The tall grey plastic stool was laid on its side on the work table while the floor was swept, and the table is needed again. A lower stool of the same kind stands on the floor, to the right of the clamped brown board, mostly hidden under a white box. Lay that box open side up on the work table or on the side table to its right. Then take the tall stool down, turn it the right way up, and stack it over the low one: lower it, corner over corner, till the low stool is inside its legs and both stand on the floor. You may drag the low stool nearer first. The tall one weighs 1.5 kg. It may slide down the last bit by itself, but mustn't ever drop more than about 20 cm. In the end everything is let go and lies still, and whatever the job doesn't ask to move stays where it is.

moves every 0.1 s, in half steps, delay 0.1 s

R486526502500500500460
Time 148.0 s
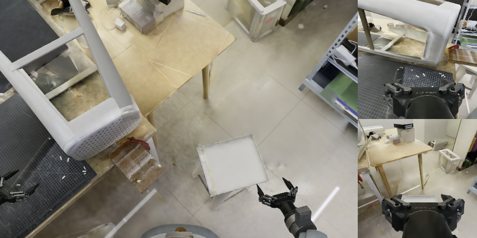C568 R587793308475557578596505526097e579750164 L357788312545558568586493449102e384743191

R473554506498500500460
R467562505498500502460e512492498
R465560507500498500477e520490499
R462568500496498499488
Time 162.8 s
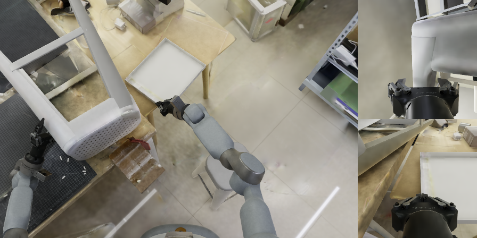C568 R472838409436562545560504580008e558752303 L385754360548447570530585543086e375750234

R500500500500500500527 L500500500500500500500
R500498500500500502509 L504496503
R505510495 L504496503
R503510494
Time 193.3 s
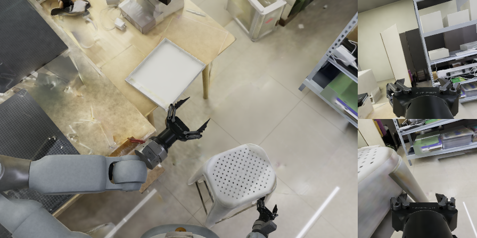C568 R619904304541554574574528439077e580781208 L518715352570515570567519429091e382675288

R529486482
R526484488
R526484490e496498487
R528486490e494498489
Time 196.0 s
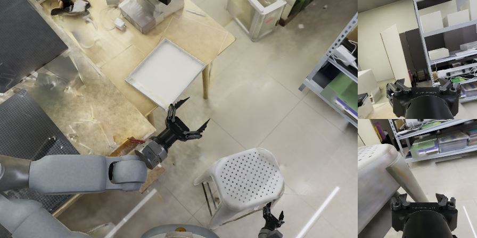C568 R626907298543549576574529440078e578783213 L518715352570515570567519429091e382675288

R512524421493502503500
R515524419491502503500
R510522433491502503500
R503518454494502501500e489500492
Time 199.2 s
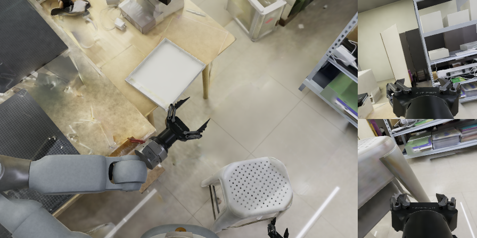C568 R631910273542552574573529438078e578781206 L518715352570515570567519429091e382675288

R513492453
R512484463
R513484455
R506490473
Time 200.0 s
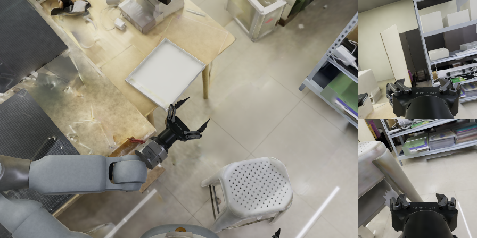C568 R633906263542552574573528438078e577778198 L518715352570515570567519429091e382675288

R502494484
R504494484
R504494484
R504492486
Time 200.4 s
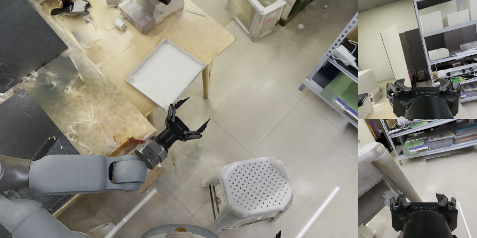C568 R634905261542552574573528438078e577777196 L518715352570515570567519429091e382675288

R504492486
R505496491
R505498493
R505498495
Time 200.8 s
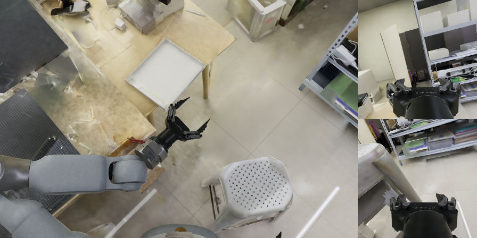C568 R633905260542552574573528438078e577776194 L518715352570515570567519429091e382675288

R505498495
R505500495
R505500495
R505500497
hold
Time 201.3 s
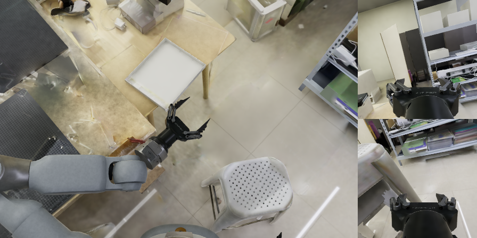C568 R634905259542552574573528438078e577776194 L518715352570515570567519429091e382675288

hold
hold
hold
hold
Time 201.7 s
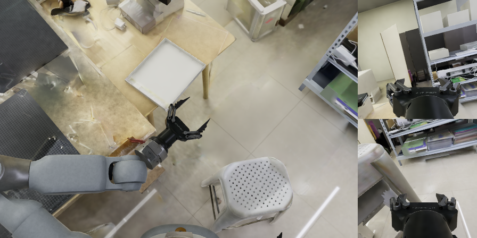C568 R634905259543552574573528438078e577776194 L518715352570515570567519429091e382675288

hold
hold
hold
hold
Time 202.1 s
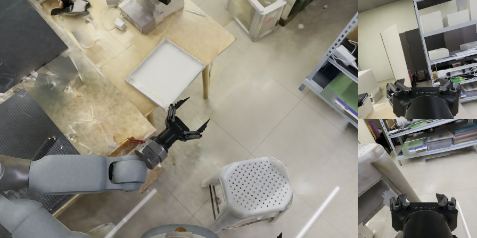C568 R634905259543552574573528438078e577776194 L518715352570515570567519429091e382675288

hold
hold
hold
hold
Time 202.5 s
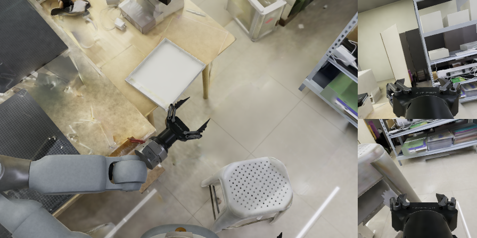C568 R634905259543552574573528438078e577776194 L518715352570515570567519429091e382675288

done
